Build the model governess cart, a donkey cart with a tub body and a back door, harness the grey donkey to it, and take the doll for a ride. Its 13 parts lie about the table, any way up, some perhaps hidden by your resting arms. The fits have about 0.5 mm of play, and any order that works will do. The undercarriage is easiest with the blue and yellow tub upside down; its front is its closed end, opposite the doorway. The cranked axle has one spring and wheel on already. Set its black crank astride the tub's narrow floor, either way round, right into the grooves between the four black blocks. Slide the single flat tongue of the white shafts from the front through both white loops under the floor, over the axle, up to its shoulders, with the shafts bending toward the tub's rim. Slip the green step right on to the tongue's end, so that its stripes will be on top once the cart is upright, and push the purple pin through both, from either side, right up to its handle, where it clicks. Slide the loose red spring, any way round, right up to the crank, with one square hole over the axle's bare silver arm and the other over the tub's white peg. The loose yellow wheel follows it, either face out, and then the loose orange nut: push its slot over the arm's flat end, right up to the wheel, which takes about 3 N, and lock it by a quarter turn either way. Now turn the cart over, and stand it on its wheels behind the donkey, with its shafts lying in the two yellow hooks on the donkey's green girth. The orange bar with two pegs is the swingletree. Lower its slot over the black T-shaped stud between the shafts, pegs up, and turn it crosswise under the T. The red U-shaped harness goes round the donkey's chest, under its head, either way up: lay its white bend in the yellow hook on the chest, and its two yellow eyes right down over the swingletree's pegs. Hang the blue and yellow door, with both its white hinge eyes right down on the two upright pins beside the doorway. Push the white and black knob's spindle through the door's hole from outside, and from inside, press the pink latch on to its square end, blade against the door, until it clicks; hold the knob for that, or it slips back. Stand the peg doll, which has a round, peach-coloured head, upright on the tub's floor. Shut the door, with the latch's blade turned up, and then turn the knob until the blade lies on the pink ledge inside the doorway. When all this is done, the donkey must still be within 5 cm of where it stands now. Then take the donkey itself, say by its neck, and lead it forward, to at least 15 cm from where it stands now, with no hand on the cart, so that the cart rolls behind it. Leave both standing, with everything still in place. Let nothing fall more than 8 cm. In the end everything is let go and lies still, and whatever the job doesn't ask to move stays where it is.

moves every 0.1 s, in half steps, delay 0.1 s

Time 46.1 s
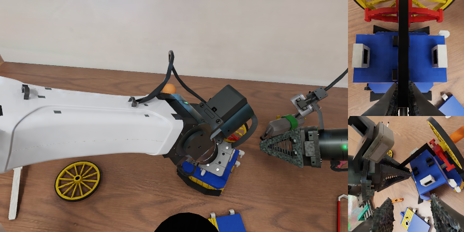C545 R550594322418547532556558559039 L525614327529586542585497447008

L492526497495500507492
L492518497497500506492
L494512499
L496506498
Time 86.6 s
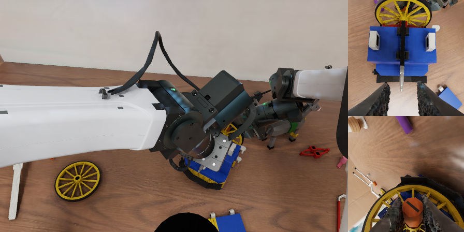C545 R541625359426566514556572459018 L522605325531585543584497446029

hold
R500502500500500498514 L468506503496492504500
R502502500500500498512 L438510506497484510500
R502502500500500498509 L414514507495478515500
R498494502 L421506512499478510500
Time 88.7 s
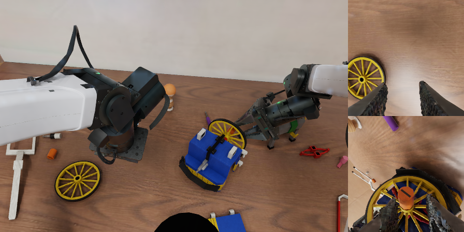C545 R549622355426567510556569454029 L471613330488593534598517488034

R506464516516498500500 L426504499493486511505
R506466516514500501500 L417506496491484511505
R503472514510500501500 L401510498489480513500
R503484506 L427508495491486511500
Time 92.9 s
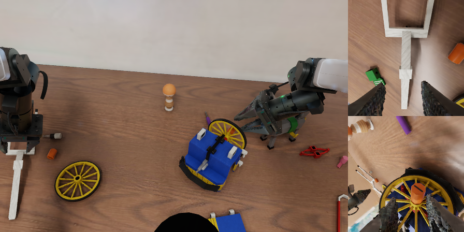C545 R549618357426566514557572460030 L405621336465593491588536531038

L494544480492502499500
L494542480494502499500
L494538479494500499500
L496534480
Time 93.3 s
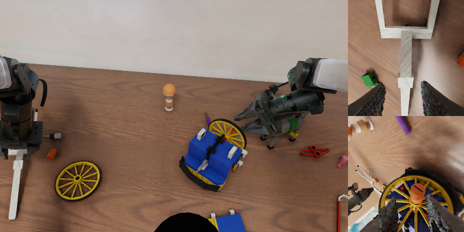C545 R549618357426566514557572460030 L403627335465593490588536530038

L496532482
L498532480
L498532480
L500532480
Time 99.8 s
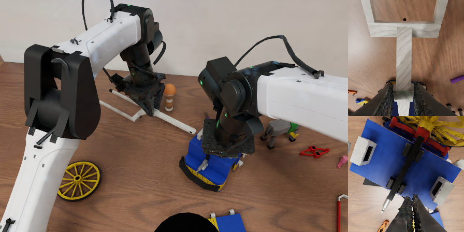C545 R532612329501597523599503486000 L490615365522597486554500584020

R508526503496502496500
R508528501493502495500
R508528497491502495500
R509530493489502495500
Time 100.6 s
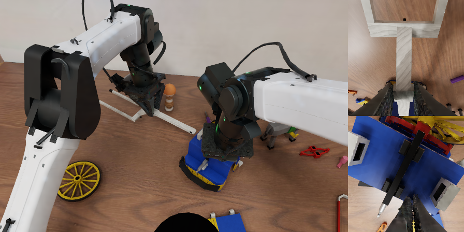C545 R532615329501598521599502486000 L490615365522597486554500584020

R509530487488500497500
R509534485487500495500
R509534485487500495500
R509534485487500495500
R511534485487502495500
R511534485487502495500
R511534485487502495500
R511534485487502495500
R511534485487502495500
R511534485487502495500
R511534485487500495500 L504502500500502498490
R511534485487502495500 L510504499502504498490
R511534485487500495500 L514506499502504496490
R511534485487500495500 L516508496500506496490
R509534485487500495500 L516508494500506496490
R509534485487500495500 L513508493
R511534485487500495500 L513508493
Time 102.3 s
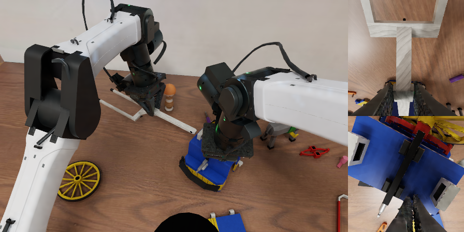C545 R532615329501598521599502486000 L491615366523597487555498584020

R511534485487502495500 L511508491
R511534485487500495500 L511508491
R511534485487500495500 L511508491
R509534485487500495500 L509506491
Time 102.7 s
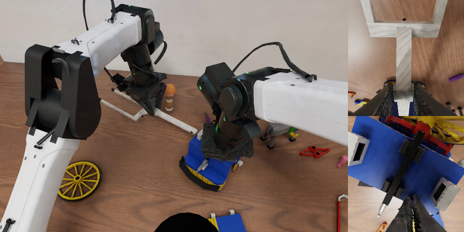C545 R532615329501598521599502486000 L491615366523596487555498583020

R509534485487500495500 L505502493
R511534485487500495500
R511534485487502495500
R511534485487502495500
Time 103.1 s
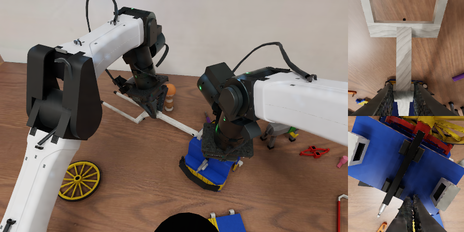C545 R532615329501598521599502486000 L492616365523596485557499582020

R509534485487500495500
R511534485487502495500
R511534485487502495500
R511534485487502495500 L498496502
R511534485487500495500 L498496502
R511534485487502495500 L498496502
R511534485487502495500 L500496502
R509534485487500495500 L500496502
R511534485487500495500
R511534485487502495500 L500496502
R511534485487502495500
R511534485487500495500
R511534485487500495500
R509534485487500495500
R509534485487500495500 L498496502
R511534485487502495500 L498494502500498502490
R511534485487502495500 L498494502
R511534485487502495500 L498498502
R511534485487500495500 L498508500
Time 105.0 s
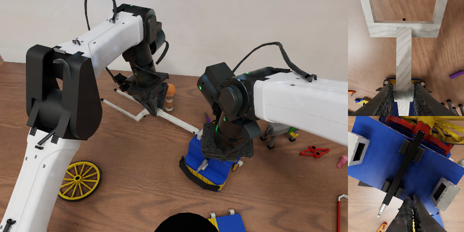C545 R532615329501598521599502486000 L492615365524596487557497582020

R511534485487500495500 L498508498
R511534485487500495500 L498510500
R509534485487500495500 L498512498
R509534485487500495500 L498512498
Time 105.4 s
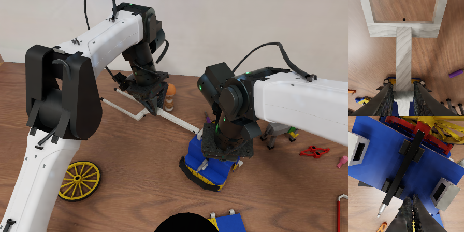C545 R532615329501598521599502486000 L492614365524596487557497582020

R511534485487500495500 L498510498
R511534485487502495500 L498508498
R511534485487500495500 L498506500
R509534485487500495500 L498504500
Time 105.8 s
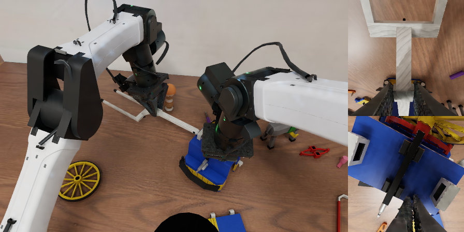C545 R532615329501598521599502486000 L492615365524596486556498583020

R511534485487500495500
R511534485487502495500
R511534485487500495500
R509534485487500495500
R509534485487500495500 L502496500502500500490
R511534485487502495500 L504494500504498500490
R511534485487502495500 L504494498
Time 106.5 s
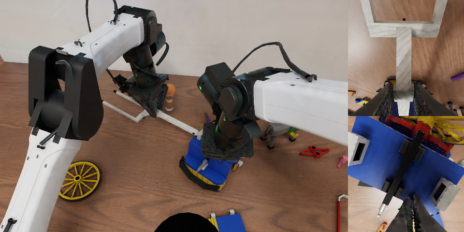C545 R532615329501598521599502486000 L492616365523596485556499583020

R511534485487502495500 L502494496
R511534485487500495500 L501488494
R511534485487500495500 L504486496
R511534485487500495500 L504486496
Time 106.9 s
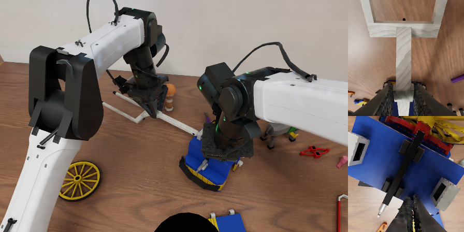C545 R532615329501598521599502486000 L492617365523596485555500583020

R509534485487500495500 L504486496
R509534485487500495500 L504486496
R511534485487500495500 L504486498
R511534485487502495500 L502488500
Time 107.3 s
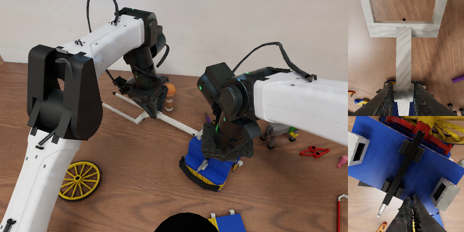C545 R532615329501598521599502486000 L492617364523596485555500583020

R511534485487500495500 L498490502
R509534485487500495500 L498492502
R509534485487500495500 L498496502
R511534485487500495500
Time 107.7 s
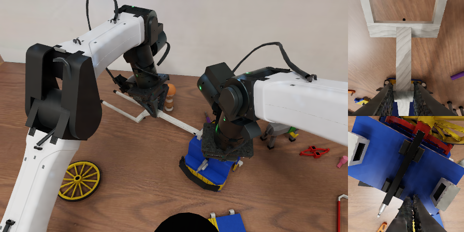C545 R532615329501598521599502486000 L493615364523596486555499583020

R511534485487502495500
R511534485487500495500
R511534485487500495500 L502500500
R509534485487500495500 L508500499
R509534485487500495500 L508498499
R511534485487500495500 L508498499
R511534485487502495500 L508498499
R511534485487502495500 L506498499
R511534485487500495500 L506498499
R511534485487502495500 L508498499
R509534485487500495500 L506500499
R509534485487500495500 L506498501
R511534485487500495500
R511534485487502495500
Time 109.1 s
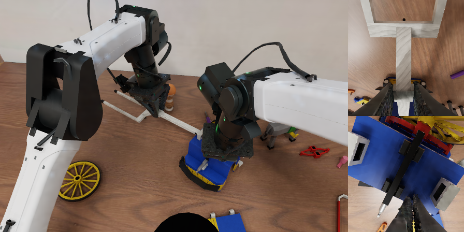C545 R532615329501598521599502486000 L494615364523596487555498583020

R511534485487500495500 L500504500
R511534485487500495500 L500504500
R511534485487500495500 L500504498
R509534485487500495500 L500504498
R509534485487500495500 L500504500
R509534485487500495500 L500504498
R511534485487502495500 L500504500
R511534485487502495500 L500504500
R511534485487502495500 L500504500
R511534485487500495500 L500504500
R511534485487502495500 L500504500
R511534485487502495500 L500504500
R511534485487500495500 L500504498
R511534485487500495500
R511534485487500495500
R509534485487500495500 L502504496
R509534485487500495500 L504504496
R511534485487500495500 L507504493
R511534485487502495500 L511504491
R511534485487500495500 L515504488
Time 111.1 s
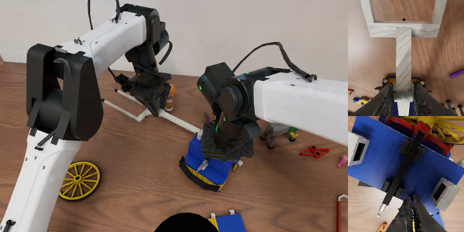C545 R532615329501598521599502486000 L494614364523597487556498583020

R509534485487500495500 L517504488498502500490
R509534485487500495500 L517504488
R511534485487500495500 L517502490
R511534485487502495500 L519502488498502498490
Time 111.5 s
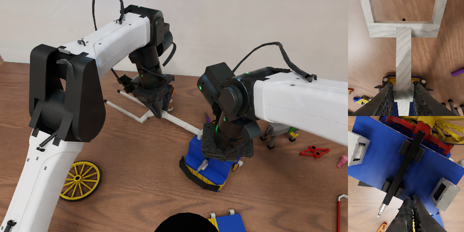C545 R532615329501598521599502486000 L496615363522597487556498583020

R511534485487500495500 L523502488
R511534485487500495500 L529502485498504498490
R511534485487500495500 L532502483
R509534485487500495500 L500500500500500500490
R509534485487500495500
R509534485487500495500
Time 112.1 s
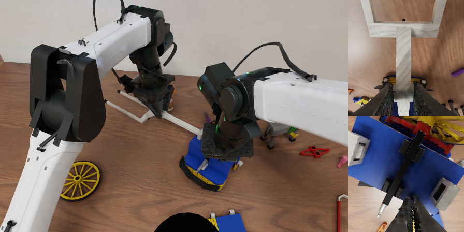C545 R532615329502598521599502486000 L496615363522597487556498583020

R511534485487500495500
R511534485487502495500 L506502497
R511534485487502495500 L508504495498500498490
R511534485487500495500 L511504493
R511534485487500495500 L517504490498502498490
R511534485487500495500 L523504488
R509534485487500495500 L527504485498504498490
R509534485487500495500 L531504485498506498490
R511534485487500495500 L536504482498506498490
R511534485487502495500 L540504480498508498490
R509534485488500497500 L542506478496506496490
R509534485486500497500 L546506475494506497490
R509534485486500497500 L551508471493508495490
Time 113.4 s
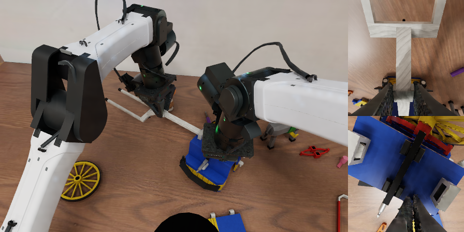C545 R532615329502598521599501486000 L496614363520597489557498582020

R507534485486500497500 L553508471493508495490
R507534485486500497500 L555512466491508493490
R505534485486500497500 L559510464491508491490
R505534485486500499500 L560512462489508491490
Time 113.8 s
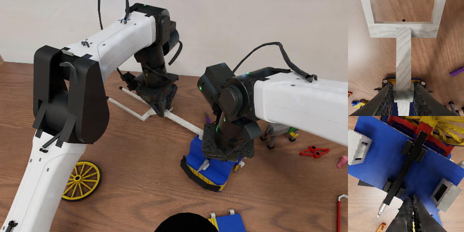C545 R533615329503598521599500486000 L497614364518598491558497582020

R505534485486500499500 L564512457489510491490
R503534486486500499500 L566510457489510489490
R503534488488500499500 L562510460489510489490
R501532490488500501500 L500500500500500500490
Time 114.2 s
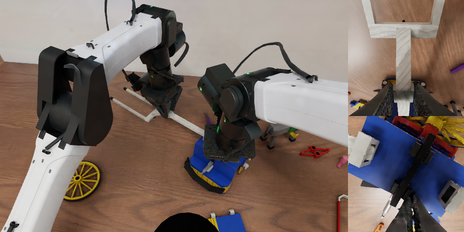C545 R533615328504598521599499485000 L500614363517598492559497581020

R499532490488500501500
R499532490488500501500
R499532490488500501500 L504500498
R497518492492500501500 L504500498
R497502492496498500500
R497490494498498500500
R500476496502500500500
R502462496504492500514
R506450499506486501507
R511458507511468505510
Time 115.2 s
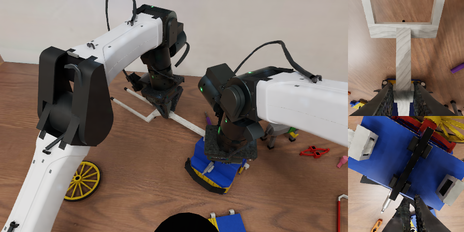C545 R534614326504598520599498486007 L501614362517598492559497580020

R515470513515452507505
R519482510515442507514
R524496498508434503510
R520500496506430503514
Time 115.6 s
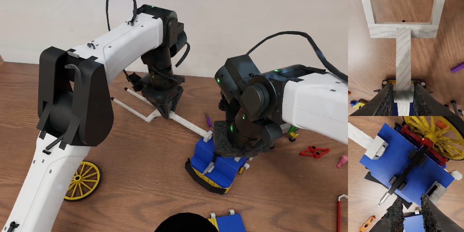C545 R537609328497596529600501506021 L501614362517598492559497580020

R516500496508428503510
R514498497511426505514
R512496497511424507510
R510496497513424507508
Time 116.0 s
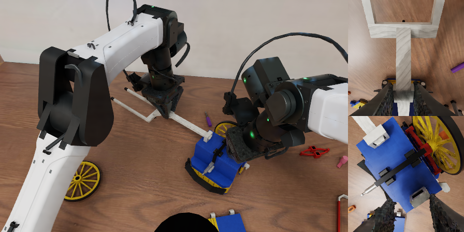C545 R542609329487594531593501536039 L501614362517598492559497580020

R508496499513424509500
R504500498513428509500
R502504498513432511500
R494504497509450509500
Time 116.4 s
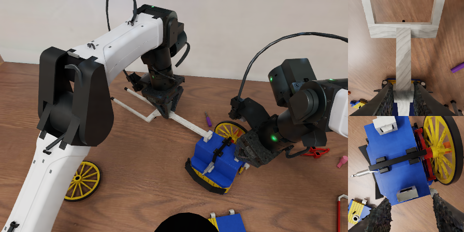C545 R546609329476592531578499563045 L501614362517598492559497580020

R490504497505466508500
R488504497501480508500
R492504499499488506500
R494506499497494506500
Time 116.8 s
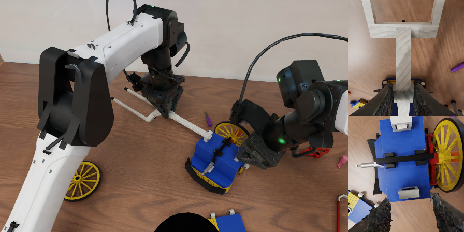C545 R545609329470591530567497574045 L501614362517598492559497580020

R494506499497496506500
R496506498497496506500
R498504500
hold
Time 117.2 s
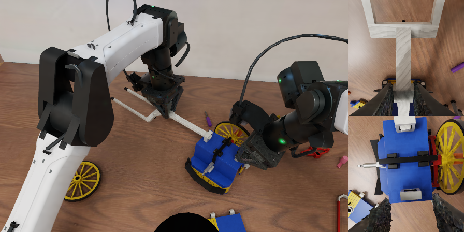C545 R545609329467590529565499576045 L501614362517598492559497580020

hold
hold
hold
hold
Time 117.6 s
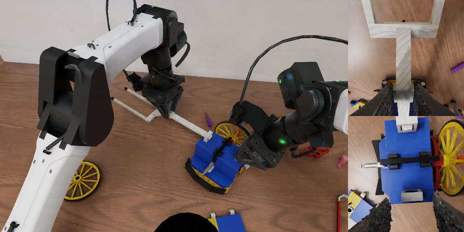C545 R544610329466590528565501576045 L501614362517598492559497580020

R498506502
R494514505
R492518505500498500500
R492522501
R494518497
R492518499
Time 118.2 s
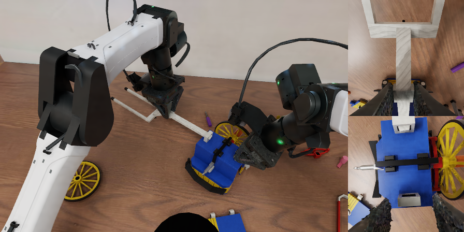C545 R544612330466590528565500576045 L501614362517598491559497580020

R490518501
R492516499
R491514495
R492512497
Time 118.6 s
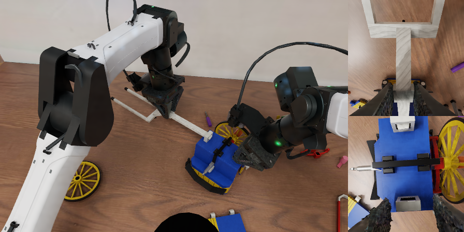C545 R544613330466590528564500576045 L501614362517598491559497580020

R492510497
R494510497
R494508497
R494508497
R494508497500500498473
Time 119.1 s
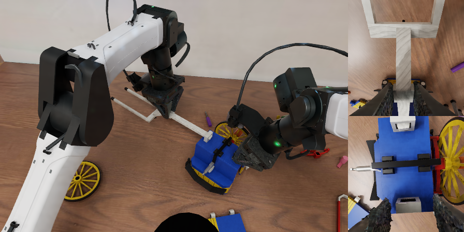C545 R544614330466590528564500577045 L501614362517598491559497580020

R496506496500500498473
R498504498500500498487
R500502498500500498493
R500502498500500498492
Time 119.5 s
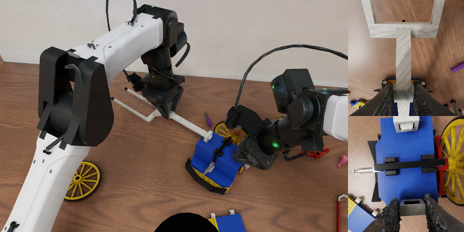C545 R543614330466590528564500577026 L501614362517598491559497580020

R500502498500500498492
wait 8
R504502500
R506502501500498498490
R506502503500494498490
R509500505500492498490
R509500505500490498490
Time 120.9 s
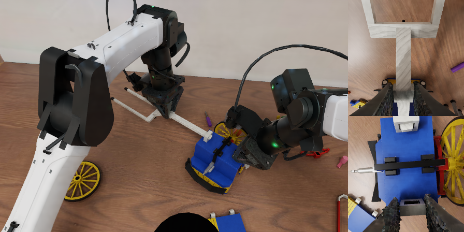C545 R543614330466590528564500577026 L501614362517598491559497580020

R507500507500488498490
R507500505500488498490
R507500505500490498490
R507500505500492498490
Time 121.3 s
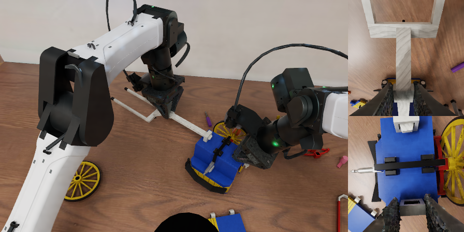C545 R543614331465590527562500578026 L501614362517598491559497580020

R506500503500492498490
R506500503500492498490
R506500503500494498490
R506500503
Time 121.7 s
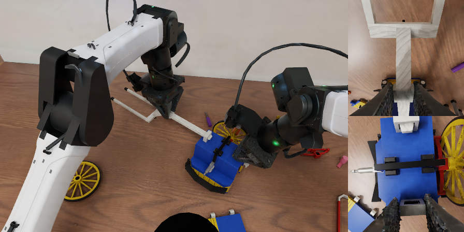C545 R543614331465590527561500579026 L501614362517598491560497580020

R504500502
R504500502
R504500502
R504500502
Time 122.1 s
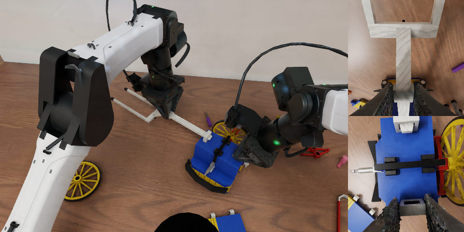C545 R543614331464590526559500581026 L501614362517598491560497580020

R504500502
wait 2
L498504500498500498490
L498508500496498496490
L502512496493500495490
L503514494491500491490
L501514494491500493490
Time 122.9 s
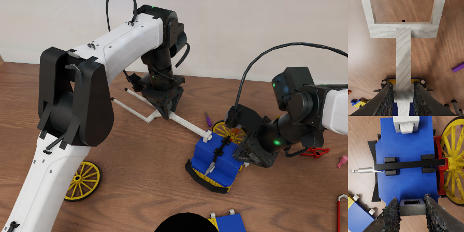C545 R543614331464590526559500581026 L501614362517598490560497580020

L502512496491500493490
L502510496493500495490
L500508498496500496490
L496506498
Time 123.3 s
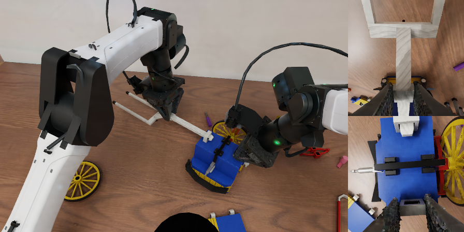C545 R543614331464590526559500581026 L502615361520597488559498580020

L496506498
L496506498
L496504500
L496502500
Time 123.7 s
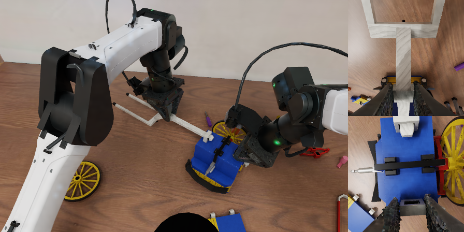C545 R543614331464590526559500581026 L502616361521597487559498581020

hold
hold
hold
hold
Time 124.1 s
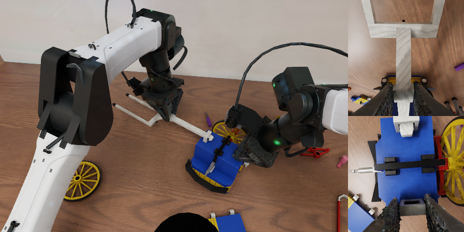C545 R543614331464590526559500581026 L502616361521597486559498581020

hold
L502498498
L507498493
L513498491
L517496488
L517496488
L519496486
L524494481
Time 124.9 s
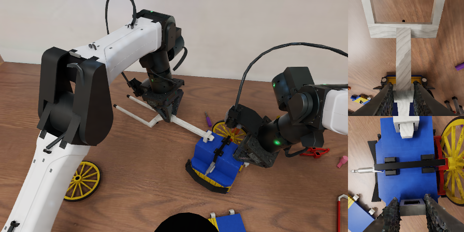C545 R543614331464590526559500581026 L502616361522596486559498581020

L524490481
L530488477
L534488475
L535488472
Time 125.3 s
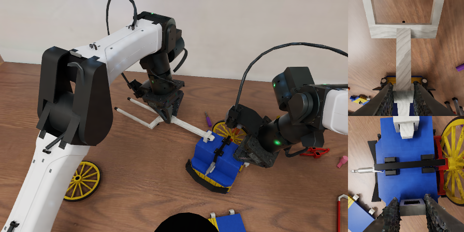C545 R544614331464590526559500581026 L502617360522597486559498581020

L539486470
L500500500
hold
hold
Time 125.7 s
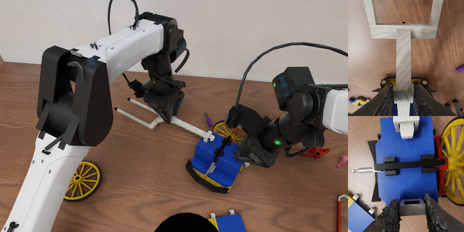C545 R544614331464590526559500581026 L502617360520597487558498581020

L508500495
L506496497502502502508
L506494497
L504492500504500504500
L504488500507500505500
